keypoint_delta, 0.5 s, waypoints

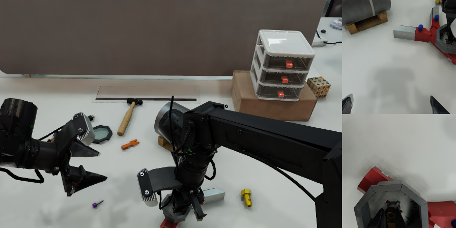R 16 551 351, -21 98 -7, -25 1 97, 11. L -163 477 402, 73 60 33, 41 0 -91, 75. Camera 606, 0 63 77, 100 0 0

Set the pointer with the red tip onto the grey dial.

R500500500502500488495499517 L501499500500502497496502505
